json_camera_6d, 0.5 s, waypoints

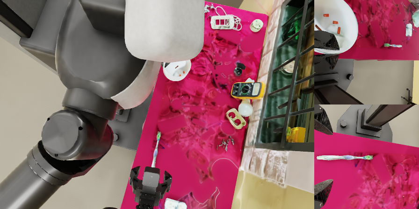R -18 247 821, 8 -29 95, 98 18 -3, 92. L 31 -176 935, -16 85 49, -98 -20 3, 5. Camera 967, 0 -18 -98
{"right": {"position": [-0.018, 0.247, 0.821], "rotation": [0.158, -0.939, -0.304, 0.984, 0.175, -0.031], "gripper": 0.092}, "left": {"position": [0.031, -0.176, 0.935], "rotation": [-0.128, 0.477, -0.869, -0.979, -0.203, 0.032], "gripper": 0.005}}

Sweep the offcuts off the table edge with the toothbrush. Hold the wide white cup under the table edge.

{"right": {"position": [-0.018, 0.247, 0.820], "rotation": [0.157, -0.939, -0.305, 0.984, 0.174, -0.030], "gripper": 0.092}, "left": {"position": [0.048, -0.167, 0.955], "rotation": [-0.111, 0.481, -0.870, -0.984, -0.178, 0.028], "gripper": 0.000}}
